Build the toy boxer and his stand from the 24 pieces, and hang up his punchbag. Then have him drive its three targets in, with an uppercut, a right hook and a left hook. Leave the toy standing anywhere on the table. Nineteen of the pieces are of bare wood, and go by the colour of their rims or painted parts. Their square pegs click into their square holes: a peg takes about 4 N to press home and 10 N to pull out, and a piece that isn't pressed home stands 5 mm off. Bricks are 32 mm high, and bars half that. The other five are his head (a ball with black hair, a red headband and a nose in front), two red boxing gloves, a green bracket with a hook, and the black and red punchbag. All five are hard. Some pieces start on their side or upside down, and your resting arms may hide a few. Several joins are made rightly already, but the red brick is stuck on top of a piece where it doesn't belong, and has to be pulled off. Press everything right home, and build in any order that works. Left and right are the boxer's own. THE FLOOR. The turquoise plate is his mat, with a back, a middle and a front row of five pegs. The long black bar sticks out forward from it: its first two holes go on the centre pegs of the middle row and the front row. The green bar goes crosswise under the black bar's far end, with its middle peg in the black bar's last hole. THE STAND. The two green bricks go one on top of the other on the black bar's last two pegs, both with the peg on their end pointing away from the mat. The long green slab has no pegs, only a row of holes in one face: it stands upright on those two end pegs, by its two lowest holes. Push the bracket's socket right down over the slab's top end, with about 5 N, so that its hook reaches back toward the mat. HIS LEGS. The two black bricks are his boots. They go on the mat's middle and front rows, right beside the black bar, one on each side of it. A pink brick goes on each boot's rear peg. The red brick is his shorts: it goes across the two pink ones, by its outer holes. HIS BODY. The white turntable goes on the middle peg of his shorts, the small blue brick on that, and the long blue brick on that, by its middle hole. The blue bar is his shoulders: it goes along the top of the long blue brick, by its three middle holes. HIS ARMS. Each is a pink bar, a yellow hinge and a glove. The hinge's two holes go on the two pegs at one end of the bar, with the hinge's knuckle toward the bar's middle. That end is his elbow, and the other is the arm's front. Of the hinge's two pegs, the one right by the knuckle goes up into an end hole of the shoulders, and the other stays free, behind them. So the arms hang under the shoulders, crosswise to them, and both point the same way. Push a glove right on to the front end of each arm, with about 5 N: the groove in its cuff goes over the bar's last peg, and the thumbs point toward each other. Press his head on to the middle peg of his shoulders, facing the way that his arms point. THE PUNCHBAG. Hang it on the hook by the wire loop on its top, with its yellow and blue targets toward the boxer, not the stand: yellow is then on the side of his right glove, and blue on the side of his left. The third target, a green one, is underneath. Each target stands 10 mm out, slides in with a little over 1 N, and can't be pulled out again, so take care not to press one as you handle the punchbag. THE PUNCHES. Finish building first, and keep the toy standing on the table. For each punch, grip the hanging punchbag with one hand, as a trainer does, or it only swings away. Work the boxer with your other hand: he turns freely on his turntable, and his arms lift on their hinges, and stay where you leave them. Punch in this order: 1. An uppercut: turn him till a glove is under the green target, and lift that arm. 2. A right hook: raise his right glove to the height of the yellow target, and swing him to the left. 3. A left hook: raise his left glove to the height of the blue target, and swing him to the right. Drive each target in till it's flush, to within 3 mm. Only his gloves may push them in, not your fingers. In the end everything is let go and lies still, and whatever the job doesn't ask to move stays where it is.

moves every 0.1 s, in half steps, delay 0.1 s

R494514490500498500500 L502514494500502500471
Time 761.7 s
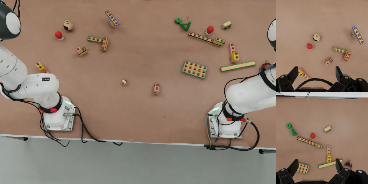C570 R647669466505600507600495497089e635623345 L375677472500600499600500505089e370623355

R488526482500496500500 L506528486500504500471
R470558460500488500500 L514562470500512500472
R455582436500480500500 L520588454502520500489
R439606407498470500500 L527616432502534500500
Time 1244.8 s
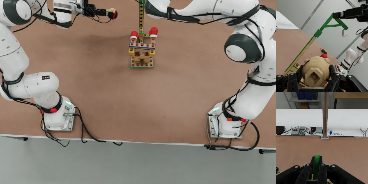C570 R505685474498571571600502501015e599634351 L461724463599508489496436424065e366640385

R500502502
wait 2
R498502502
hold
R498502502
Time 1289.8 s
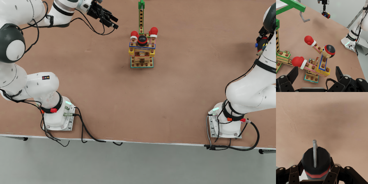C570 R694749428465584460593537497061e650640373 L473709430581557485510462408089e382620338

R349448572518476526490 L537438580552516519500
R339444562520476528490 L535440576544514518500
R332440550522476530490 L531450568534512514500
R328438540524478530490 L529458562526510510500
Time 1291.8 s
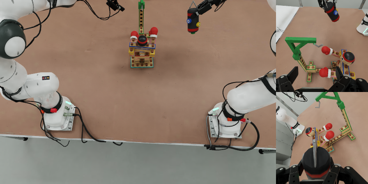C570 R572699435424562480521553582061e633620336 L481693449571570501502499400089e382621344

R322518504534488524490 L498498494
R322534506532490522490 L498498494
R330548510528492518490 L494498496
R338556512526494516490 L494498496
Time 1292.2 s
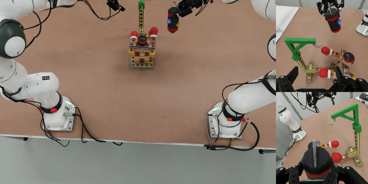C570 R541697433417554485506535593061e628620335 L482693449572570500501499400089e382621344

R352560518520496512490 L494498498
R360556525518496512490 L494498498
R380550533512498508490 L494500498
R396548537510500508490 L494502498
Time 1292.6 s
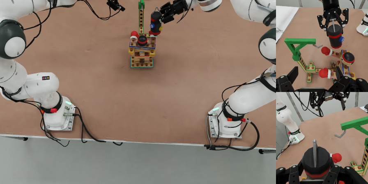C570 R519703432415550487500525597061e622622341 L482693449571570501502499400089e382621344

R418544539506502504490 L494504498
R432540537504504504490 L494506498
R450534533 L494506498
R460528526 L494506498
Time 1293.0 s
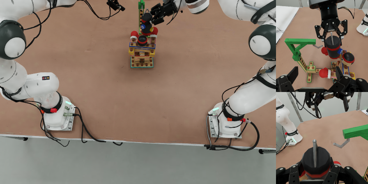C570 R508708434414549487498522598061e617625347 L482692448571570501502499400089e382621343

R470524522 L494502498
R474522520 L496500500
R478522518
R478522518
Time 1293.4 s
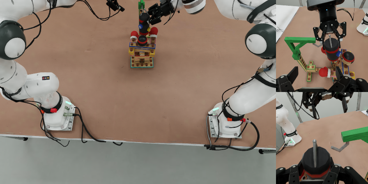C570 R505709436413548487497521598061e615627350 L481693448571571501502499400089e382621343

R482522516
R484522516
R486522516
R486520516
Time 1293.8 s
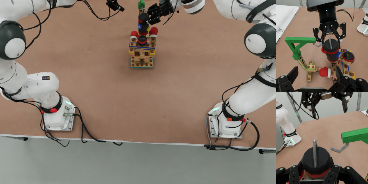C570 R504709436413548487497521598061e615627350 L481693448571571501502499400089e382621343

R486520516
R488520512
R492514508
R496508504
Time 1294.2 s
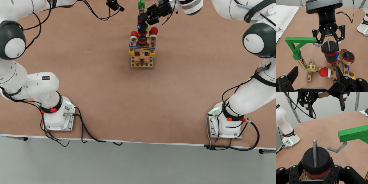C570 R503711437413548489499521598061e614628351 L481693448571571501502499400089e382621343

hold
R502494500
R504494500
R504496498
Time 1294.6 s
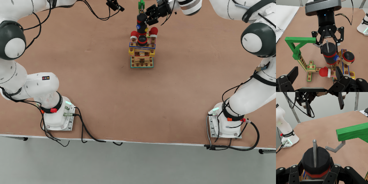C570 R502712438413548489500521598061e613629352 L481693448571571501502499400089e382621343

R504498498
R504498496
R504498496
R504498496
R504498496
R504498496
R504498496
R504498496
R504498496
R504498496
R502498494
R502500494
R502500494
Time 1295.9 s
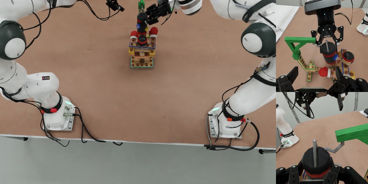C570 R502711438413548490500521598061e613628352 L481693448571571501502499400089e382621343

R502500496
hold
hold
hold
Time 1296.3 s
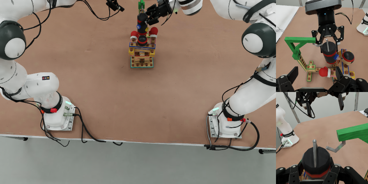C570 R503711438413548489500521598061e614628352 L481693448571571501502499400089e382621343

hold
R498502504500498498490
R498504510500496498490
R498504512502494496490
R498506516502494496490
R496506518502494496490
R494508518502496496490
R494510518500496496490
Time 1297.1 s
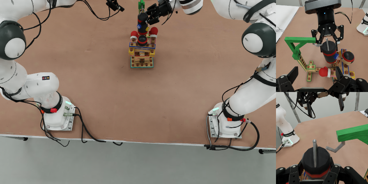C570 R503711438413548489499521598061e614628352 L481693448571571501502499400089e382621343

R494510518500496496490
R494512520500496496490
R492512522
R492512522
R490514522
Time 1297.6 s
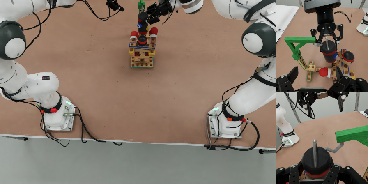C570 R503710439413549489499520598061e614628352 L481693448571571501502499400089e382621343

R490514524
R490516524
R490516526
R492516526
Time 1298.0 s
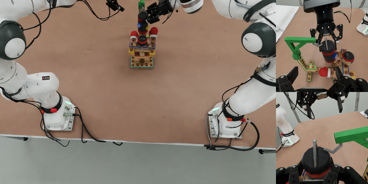C570 R503710439413549489498520598061e614628352 L481693448571571501502499400089e382621343

R492516526
R492516528
R490516528
R490516528
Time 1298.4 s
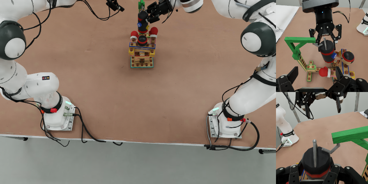C570 R503710440413549489498519598061e613629353 L481693448571571501502499400089e382621343

R490516528
R492516528
R492514530
R492514530
